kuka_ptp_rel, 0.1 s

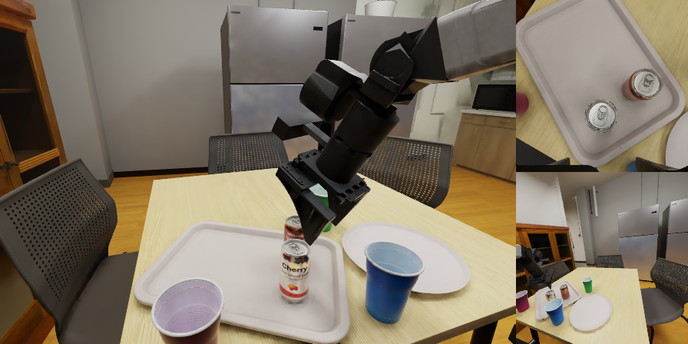R joints 26 111 91 -42 0 0, 399 195 170, 44 21 -88, 44 -90 0, 74. Camera 104 413 385, 89 -31 -32, -33 -94 0

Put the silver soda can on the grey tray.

PTP_REL {A1 -0.05, A2 0.02, A3 0.11, A4 -0.11, A5 -0.02, A6 -0.04}
GRIP(73.7)
